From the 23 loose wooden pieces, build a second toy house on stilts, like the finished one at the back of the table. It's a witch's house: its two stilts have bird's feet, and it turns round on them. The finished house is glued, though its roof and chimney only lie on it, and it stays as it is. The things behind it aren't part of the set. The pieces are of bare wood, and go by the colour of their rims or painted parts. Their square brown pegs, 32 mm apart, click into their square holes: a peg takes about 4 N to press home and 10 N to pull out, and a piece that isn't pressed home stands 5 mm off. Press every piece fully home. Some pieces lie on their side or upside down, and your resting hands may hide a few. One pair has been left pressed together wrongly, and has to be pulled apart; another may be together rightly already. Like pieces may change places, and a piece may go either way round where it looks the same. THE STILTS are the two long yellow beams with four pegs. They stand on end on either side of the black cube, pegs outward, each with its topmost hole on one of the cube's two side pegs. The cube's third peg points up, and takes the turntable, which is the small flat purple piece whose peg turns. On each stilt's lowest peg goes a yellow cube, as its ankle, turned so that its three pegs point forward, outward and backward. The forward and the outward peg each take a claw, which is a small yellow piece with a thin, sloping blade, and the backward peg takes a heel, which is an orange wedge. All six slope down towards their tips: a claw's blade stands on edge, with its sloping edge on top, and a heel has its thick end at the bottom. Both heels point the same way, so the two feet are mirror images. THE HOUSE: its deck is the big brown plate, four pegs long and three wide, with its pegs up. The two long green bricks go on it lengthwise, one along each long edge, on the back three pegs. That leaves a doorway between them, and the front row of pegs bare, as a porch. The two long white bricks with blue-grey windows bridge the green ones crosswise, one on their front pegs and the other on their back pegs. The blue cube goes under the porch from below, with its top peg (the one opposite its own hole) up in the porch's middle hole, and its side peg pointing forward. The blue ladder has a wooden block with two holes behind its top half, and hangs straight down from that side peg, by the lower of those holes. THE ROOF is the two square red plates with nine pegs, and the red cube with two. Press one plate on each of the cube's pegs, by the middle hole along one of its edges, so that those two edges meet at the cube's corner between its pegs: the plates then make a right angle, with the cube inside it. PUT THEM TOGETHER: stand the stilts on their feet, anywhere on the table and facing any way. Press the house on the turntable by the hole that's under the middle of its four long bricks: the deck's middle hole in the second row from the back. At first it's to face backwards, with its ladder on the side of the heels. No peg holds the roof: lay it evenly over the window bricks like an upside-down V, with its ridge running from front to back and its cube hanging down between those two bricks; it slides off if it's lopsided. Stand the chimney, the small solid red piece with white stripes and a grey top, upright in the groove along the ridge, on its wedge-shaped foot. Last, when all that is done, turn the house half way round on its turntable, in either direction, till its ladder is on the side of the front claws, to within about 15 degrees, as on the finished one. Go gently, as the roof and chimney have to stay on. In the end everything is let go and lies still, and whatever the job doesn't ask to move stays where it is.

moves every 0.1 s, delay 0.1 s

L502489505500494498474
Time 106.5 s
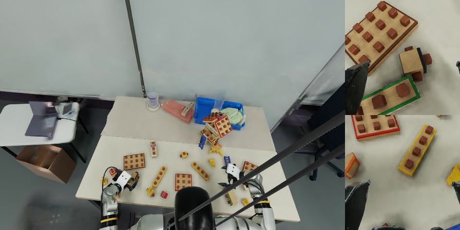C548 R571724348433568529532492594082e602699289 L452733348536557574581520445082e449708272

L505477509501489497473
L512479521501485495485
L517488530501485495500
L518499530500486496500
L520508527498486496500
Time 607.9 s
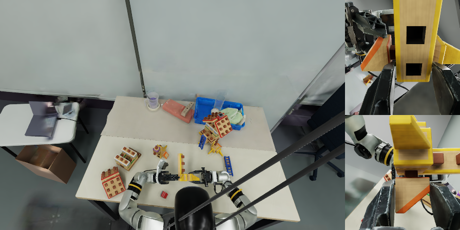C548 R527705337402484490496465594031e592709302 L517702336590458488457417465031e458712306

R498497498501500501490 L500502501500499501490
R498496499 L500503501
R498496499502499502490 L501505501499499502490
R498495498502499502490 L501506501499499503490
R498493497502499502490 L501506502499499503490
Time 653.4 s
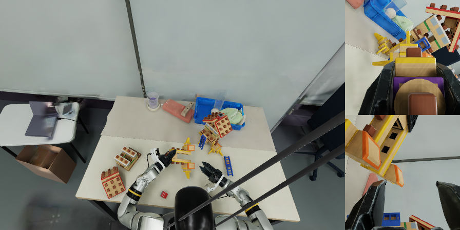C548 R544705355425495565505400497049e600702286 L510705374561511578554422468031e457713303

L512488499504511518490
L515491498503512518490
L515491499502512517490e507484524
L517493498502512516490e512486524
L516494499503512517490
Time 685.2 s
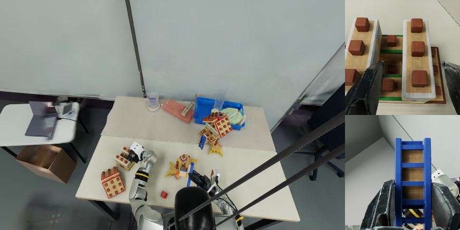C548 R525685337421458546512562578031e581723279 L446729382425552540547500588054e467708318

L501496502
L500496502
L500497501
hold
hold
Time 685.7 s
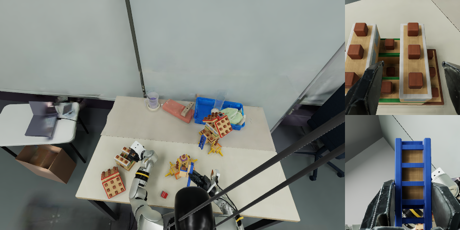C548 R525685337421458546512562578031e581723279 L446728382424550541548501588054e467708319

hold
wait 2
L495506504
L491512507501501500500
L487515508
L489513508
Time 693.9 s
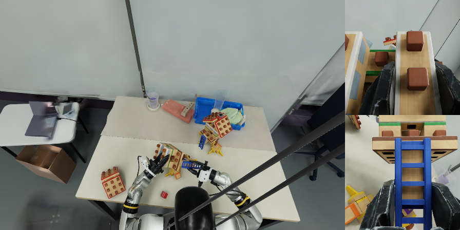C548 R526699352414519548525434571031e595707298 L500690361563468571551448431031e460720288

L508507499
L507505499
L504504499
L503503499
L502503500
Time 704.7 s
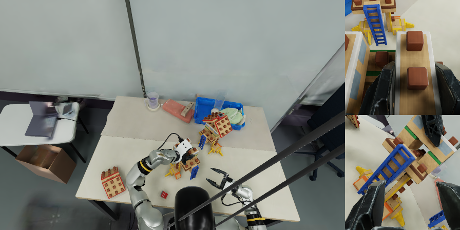C548 R551704342415509552536439570050e596709275 L532695366573552545553499415031e466685327

hold
hold
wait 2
L499502499501501499490
L497504498502502498490
L496505498502503498490
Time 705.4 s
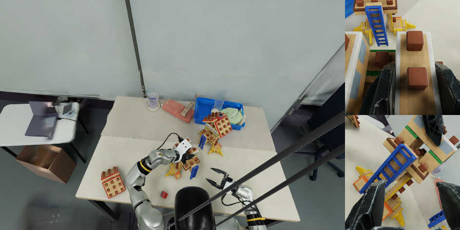C548 R551704342415509552536439570050e596709275 L532695366573551545553499415031e466685327

L497502500
hold
hold
hold
hold
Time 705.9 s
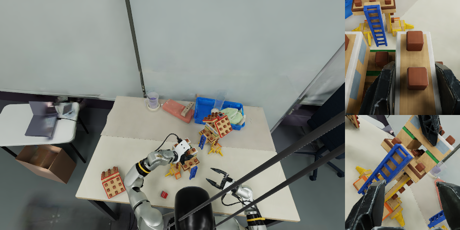C548 R551704342415509552536439570050e596709275 L531696366575549544551500414031e464687326

hold
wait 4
L500501499
L500500498
L500500498
L500500498
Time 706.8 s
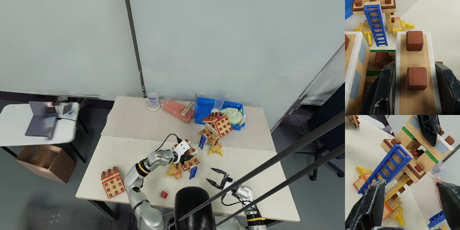C548 R551704342415509552536439570050e596709275 L531696366574549545551500414031e464687326

L500501497
L500501498
hold
L500500499
L500501499
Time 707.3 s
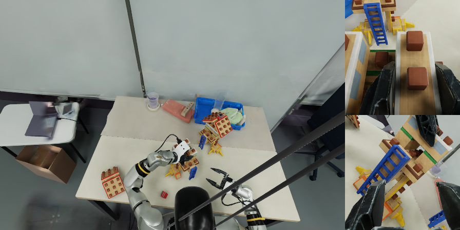C548 R551704342415509552536439570050e596709275 L531697365574550545552500414031e464687326

L501502499
L501502500
L500503500
L500505500
L500506499
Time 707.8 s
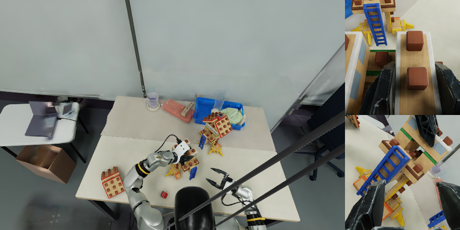C548 R551704342415509552536439570050e596709275 L531697365575549545552500414031e464688325

L500505499
L500504499
L500503500
L500503500
L500503500
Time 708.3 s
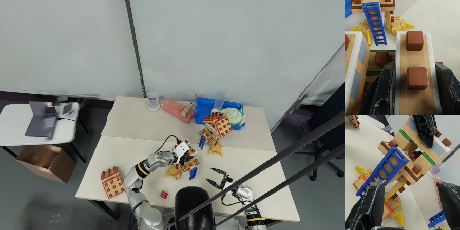C548 R551704342415509552536439570050e596709275 L531698365575549545552500414031e463689325

L500502499
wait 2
L500503500499500500490
L499505500498499500490
L499507500497499500490
L498509499496499501490
L498510499496500501490
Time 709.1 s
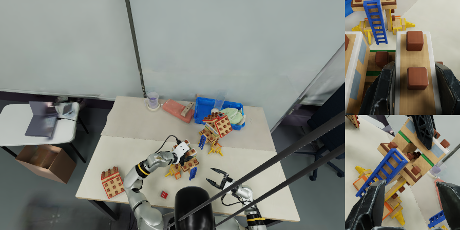C548 R551704342415509552536439570050e596709275 L531698365575549545552500415031e463689325

L499512499497500501490
L498513498496500501490
L497514498495500502490
L497515497494501502490
L497517497493501503490
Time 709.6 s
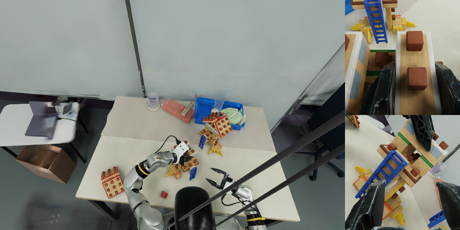C548 R551704342415509552536439570050e596709275 L530699366575548545553498415031e463690325

L497519496493500503490
L500500500500500500490
L500500500
L500502500
L500502499
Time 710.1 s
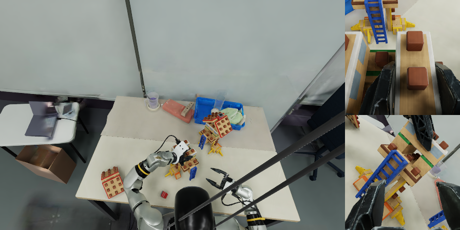C548 R551704342415509552536439570050e596709275 L530699366575548545553497415031e463690325

L499504499498500501490
L499505499498500502490
L499508499497499502490
L498511500496498502490
L498511500494497501490
L497511501491496500490
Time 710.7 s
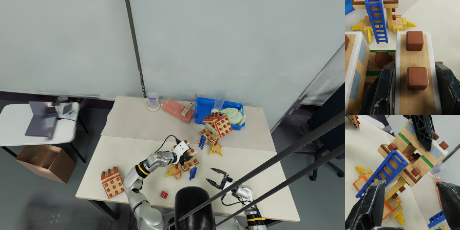C548 R551704342415509552536439570050e596709275 L530699366575549546553497416031e463690325

L497511499495497500490
L497513495499499500490
L498515492500505504490
L499516492499509508490
L499516496495507509490
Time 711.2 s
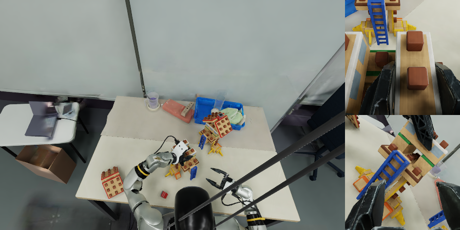C548 R551704342415509552536439570050e596709275 L530699366576547546553497415031e463691324

L497515500490503507490
L495515501489498502490
L493516501490495498490
L494517497494496499490
L495520494496499502490
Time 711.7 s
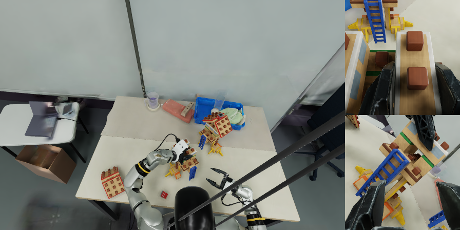C548 R551704342415509552536439570050e596709275 L530699367576549543552493415031e464689325

L496522493495500505490
L496523495493500506490
L497520496494500506490
L498516496496500505490
L498512496497500505490
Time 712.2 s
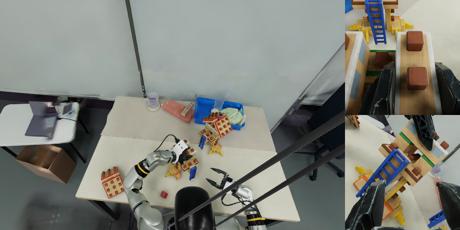C548 R551704342415509552536439570050e596709275 L530699367576548544552494415031e463690325

L499510496498500504490
L499509496499500504490
L500506496500500503490
L499506497
L499503498500500502490
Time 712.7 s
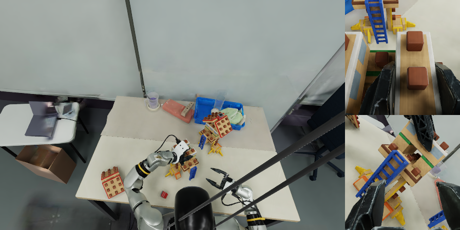C548 R551704342415509552536439570050e596709275 L530699366575549545553497415031e464689325

L500500499501500501490
L501497499503500501490
L500497500
L500497500
L500497500
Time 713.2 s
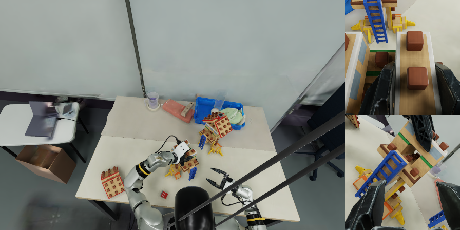C548 R551704342415509552536439570050e596709275 L531699366574549545552499415031e464689325

L500497501
L500497501
L500497501
L500497501
L500497501
L500497501
L500497501
L500498501
L500498500
L500498500
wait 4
L500503499499500500519
L499507499498500501519
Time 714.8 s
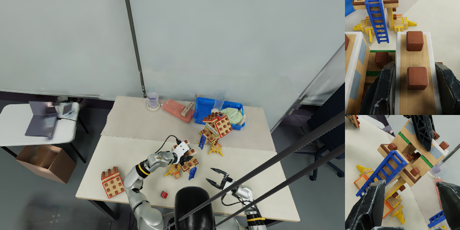C548 R551704342415509552536439570050e596709275 L530699366574549546553500415032e463689325

L490501494498500501516
L479503487495500504500
L471497480495501503505
L470496477495501502505
L470497477495501502500
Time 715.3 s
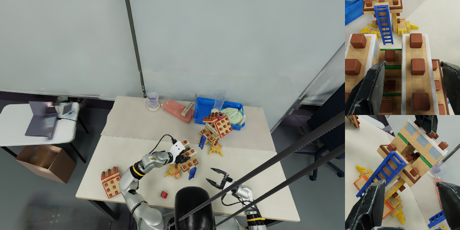C548 R551704342415509552536439570050e596709275 L524693364574546549554501416052e458688321

L478511480496498495500
L482525485497494488500
L481529487499490483500
L476521490503488484500
L471516489504487485500
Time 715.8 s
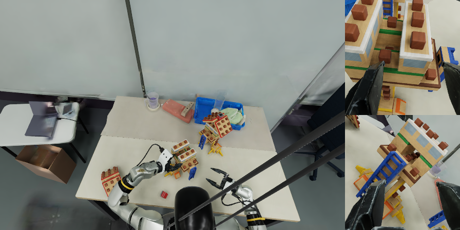C548 R551704342415509552536439570050e596709275 L514698356576536554561489421053e449696306

L469511489505486485500
L467508488505485486500
L467509487504485487500
L466510486503484488500
L466512486501483489500
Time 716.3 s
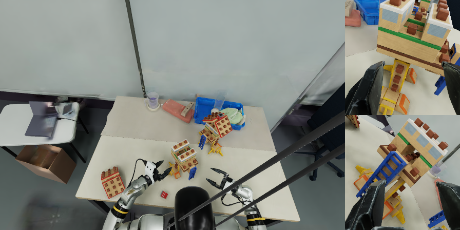C548 R551704342415509552536439570050e596709275 L499702352567513573574478436053e448708282

L467513485500483490500
L468514484499483491500
L468516483499482492500
L468518482498481493500
L469518482497481495500e524495462
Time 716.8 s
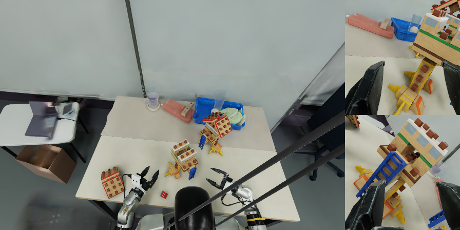C548 R551704342415509552536439570050e596709275 L483704347543498590585467459053e458713261

L470518481496481495500e523492467
L470518481496481497500
L469519482495480497500
L469520482494480500500
L469523482493480501500
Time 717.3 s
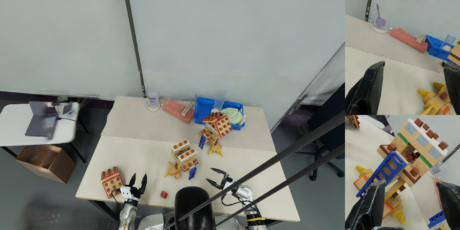C548 R551704342415509552536439570050e596709275 L467707340512494599592463487053e469713250

L469525483492480503500
L469527483491480504500
L470531484491481506500
L470533485490481507500
L473537488489482509500e510503500
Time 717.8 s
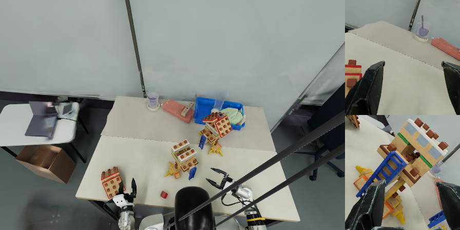C548 R551704342415509552536439570050e596709275 L451712335479496598593470519053e477714247

L478538490489485510500e508504502
L488532493490491507500
L492530494491493506500
L494529494490494505500
L495530494490494505500
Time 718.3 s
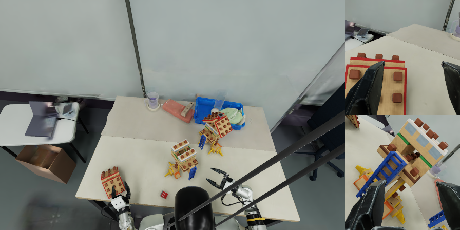C548 R551704342415509552536439570050e596709275 L440720333460496591591485539053e479717250

L497528494491496504500
L501524495492498502500
L502522495492499501500
L502521495492499501500
L501521495492498501500
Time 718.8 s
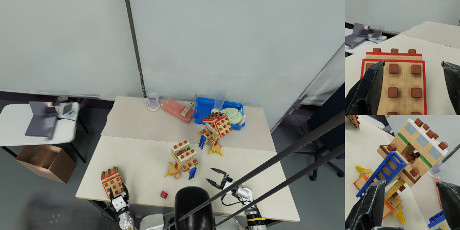C548 R551704342415509552536439570050e596709275 L437725333453496588588494547053e481719252

L501521495492498501500
L501521495493499501500
L502520495493499501500
L504518494493500500500
L506516495493501498500
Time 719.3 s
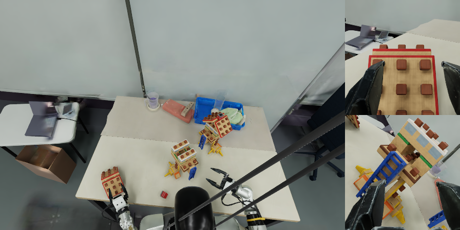C548 R551704342415509552536439570050e596709275 L434727333450496586587500550053e481721254

L506515495494501497500
L506515495494501497500
L506514495494501497500
L506512497495501498500
L504506499
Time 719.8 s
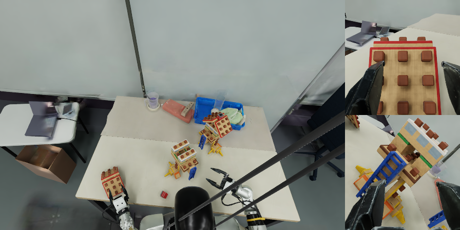C548 R551704342415509552536439570050e596709275 L435730332450500586586501550053e481720253

L503502500
hold
hold
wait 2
L497503507501501499500
L495506514
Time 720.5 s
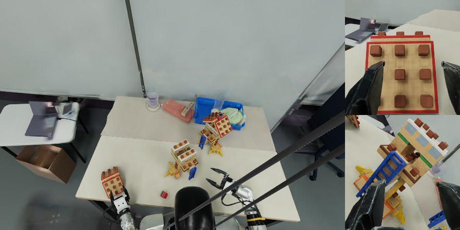C548 R551704342415509552536439570050e596709275 L436731332450501587587501550053e481720253

L494507511
L493504509
L492503509
L491503511
L493503506
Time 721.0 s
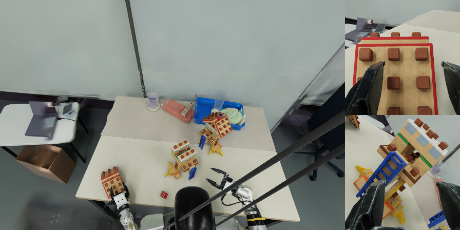C548 R551704342415509552536439570050e596709275 L434733337452501588588500548053e479722257

L493502504
L493501505
L493501507
L494500505
L494500505
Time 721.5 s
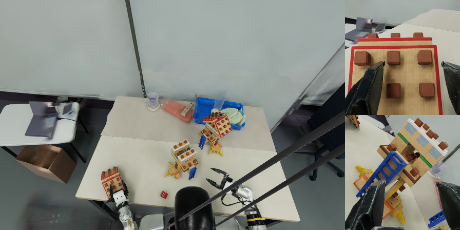C548 R551704342415509552536439570050e596709275 L433734340452502588588501548053e477723260

L494500506
L494499505
L496500502
L496499501501499499460
L497499501501499499460
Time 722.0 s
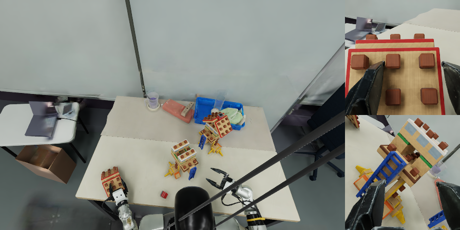C548 R551704342415509552536439570050e596709275 L432734341451502587587501549049e476724262

L498499501501500499460
L498499501501500499460
L498499501501500500460
hold
hold
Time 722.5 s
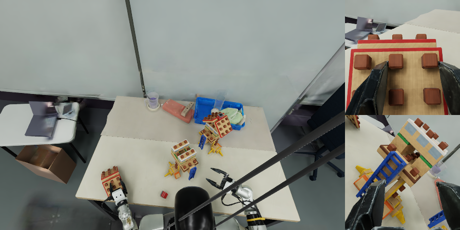C548 R551704342415509552536439570050e596709275 L431734341451501587587500549045e476724262

hold
hold
R495490505 L500486501
R490481511501499499500 L502473502502500500490
R483472518 L512459504506507497490
R479470522 L522453506510513495490
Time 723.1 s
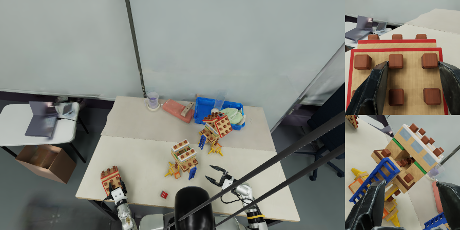C548 R549699345415509551535437569050e597707279 L431730342451503587587499549045e475723261

R482476520 L528454508510517493490
R486483516497501501500 L529457509510517493490
R492490511497501501500 L523467506508513495490
R493492508 L523468505507513496490
R494493507 L524467505507514496490
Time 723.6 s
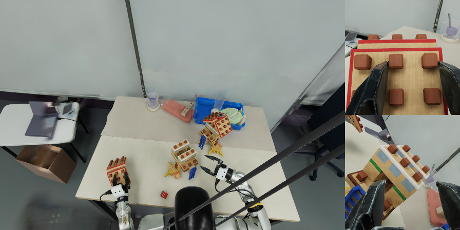C548 R542689352414509551535437570050e600703290 L441714345471496596595486528045e470720258

R496494506 L522469505506513497490
R498497504 L522469505506514497490
R500499502 L524467505506515497490
R501499502 L521471503506513497490
R501499502 L522470503505514497490
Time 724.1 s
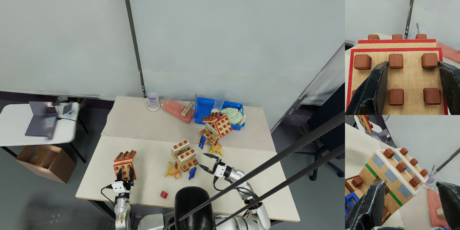C548 R540688354414509551535438570050e600702293 L451703347491490599598480507045e464716258

R501499502 L523467504505515498490
R501499501 L521470504505514499490
R501499501 L521470503505514499490
L522468504505515499490
L520471503505513499490
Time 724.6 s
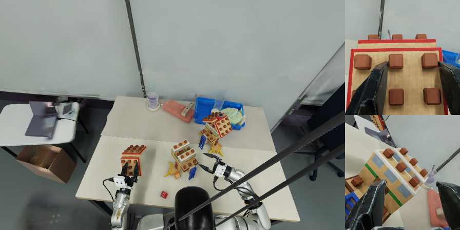C548 R540688354414510551535438570050e600702293 L460691350512486598596478485045e457712261

L520472503504513500490e482484512
L523471504503515501490e480482516
L520474505503513500490
L519476505503512499490
L524478507503513501490
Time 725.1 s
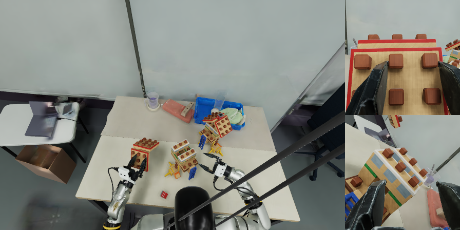C548 R541687354414510551535438570050e600702293 L471680352534482592591481462045e448706269

L523481506503512502490
L525486507502512502490
L528489509501513502490
L526490508501512502490
L526494509500512503490
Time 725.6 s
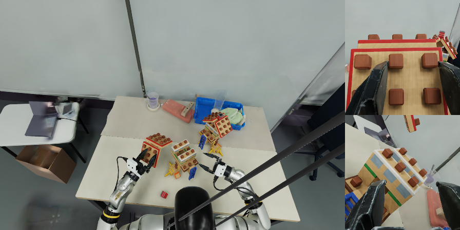C548 R541687354415509551535438570050e600702293 L484673355554482582581487443045e444700279

L530495510501513504490
L527496510501511504490
L528499510500511504490
L530499512500511506490
L527499511500510506490
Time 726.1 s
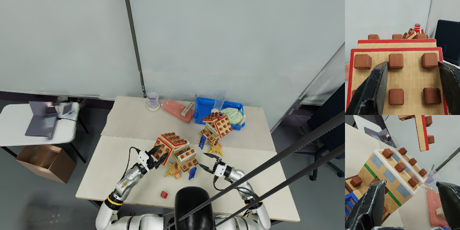C548 R541687354415509551535438570050e600702293 L499672357571487569569493428045e443695291

L526502512500509506490
L525505512499508507490
L525500511501508506490
L516501509500505505490
L512502509500504504490
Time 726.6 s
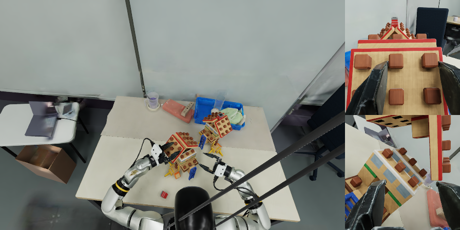C548 R541687354415509551535438570050e600702293 L512673360583496556556499417045e446691304

L510501508501503503490
L510498507502503502490
L508498506
L505495506502501501490
L502496505
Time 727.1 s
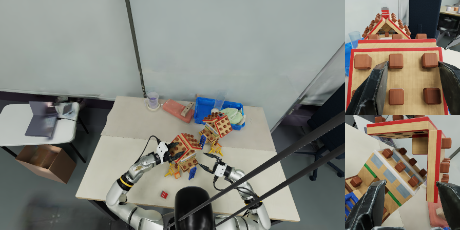C548 R541687354415509551535438570050e600702293 L517676362586502551551500414045e448691309

L499497505503499499490
L499498503504499498490
L498497503504499498490
L499493502504499498490
L500490502504499498490
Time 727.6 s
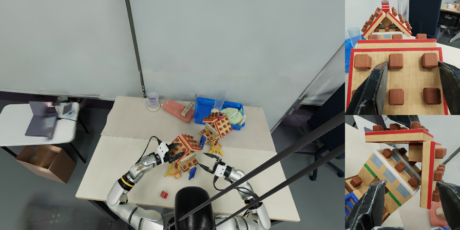C548 R541687354415509551535438570050e600702293 L517680363586503551551499414045e449693309

L500489502504499498490
L499489502504499498490
L499489502504499498490
L499489502504499498490
L499491502503499499490
